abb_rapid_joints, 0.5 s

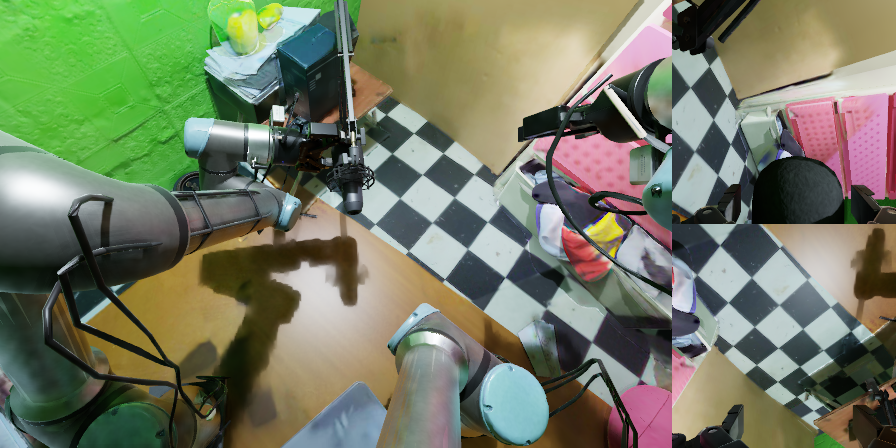R joints 44 -127 110 -95 -70 -42, 375 -365 572, 49 -1 -87, 0 100 -1, 87. L joints 61 -60 114 -206 -145 -240, 503 -83 385, 4 -96 -26, -11 -26 96, 87. Camera 75 8 928, 43 -8 -90, -9 -99 4
T_ROB_R: MoveAbsJ [44.5,-126.6,110.2,-95.5,-70.3,-41.6], vmax, fine, tool0;
T_ROB_R: g_MoveTo 87.3;
T_ROB_L: MoveAbsJ [60.6,-59.9,113.9,-206.4,-145.0,-240.0], vmax, fine, tool0;
T_ROB_L: g_MoveTo 87.3;

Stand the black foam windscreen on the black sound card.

T_ROB_L: MoveAbsJ [60.6,-60.0,114.0,-206.8,-144.9,-239.8], vmax, fine, tool0;
T_ROB_L: g_MoveTo 35.0;
